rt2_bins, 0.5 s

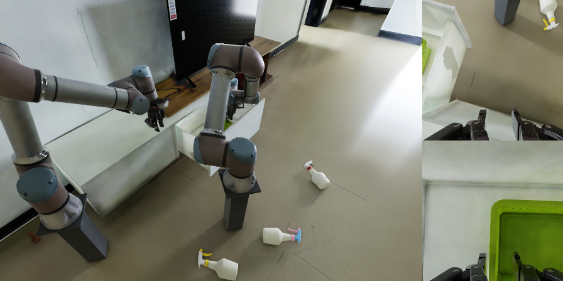R 631 -527 273, -1 0 -100, -62 78 1, 36. L 333 -49 541, -8 -9 -99, -80 60 1, 36. Camera -603 -117 1314, 70 -16 -69, -22 -98 0

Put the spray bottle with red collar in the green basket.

0 130 45 213 128 128 123 149 128 128 128 128 128 128 151
